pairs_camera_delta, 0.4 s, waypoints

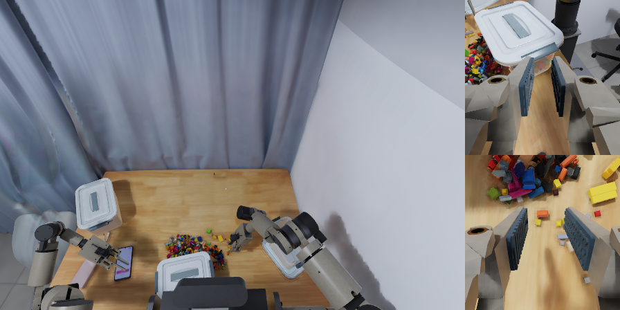R -6 484 1177, -43 67 60, -14 -71 69, 32. L -467 476 963, 79 58 20, -33 67 -66, 16. Camera 1258, 2 -70 -71

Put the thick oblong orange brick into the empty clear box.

R: position x=-19 y=+43 z=+39 rotation rx=+0.2 ry=-1.3 rz=-1.5 grip=-6 | L: position x=+0 y=+0 z=+0 grip=+1
